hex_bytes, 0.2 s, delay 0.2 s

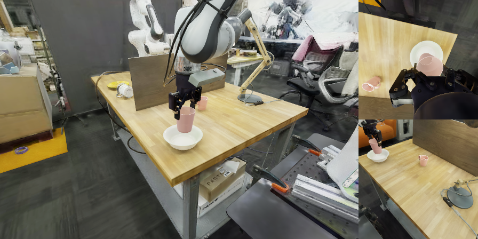R 16 304 588, -4 100 0, -73 -3 -69, 76. Camera 436, -1 48 88, 100 2 0

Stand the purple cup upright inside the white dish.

80180080C7F9801805967
